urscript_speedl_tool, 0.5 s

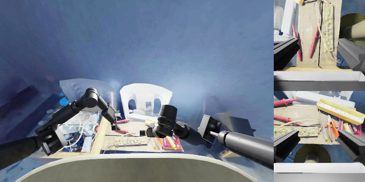R 96 613 285, 0 91 41, 100 0 1, 78. L -132 624 361, 34 94 1, 2 1 -100, 78. Base. Camera 818, 0 63 78, 100 0 0

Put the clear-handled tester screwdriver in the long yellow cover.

speedl(in_tool([0.000, 0.000, 0.000, 0.00, 0.00, 0.00]), a=5) # right
rq_move(0) # right
speedl(in_tool([0.000, 0.000, 0.000, 0.00, 0.00, 0.00]), a=5) # left
rq_move(0) # left
set_base([0.044, 0.002, 0.000])
